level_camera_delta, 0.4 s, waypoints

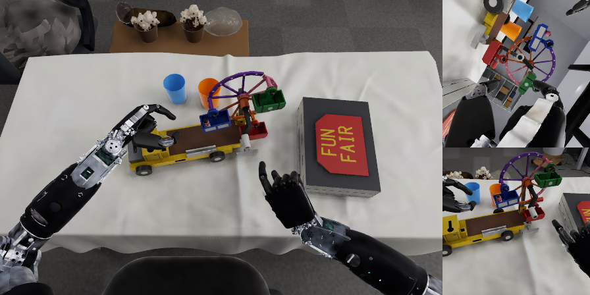R 105 619 228, -28 15 95, -54 -84 -3, 55, tips 29 2 146, 17 78 143, 2 26 75, -14 30 76, -32 34 79. L -105 589 324, 89 39 25, -26 -3 96, 32, tips -16 20 141, -5 76 137, 6 33 70, 22 35 69, 39 39 69. Camera 772, 0 91 42, 100 0 0

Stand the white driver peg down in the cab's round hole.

R533490494484498526507t500501500i500500500m500500500 L551511520495507513497
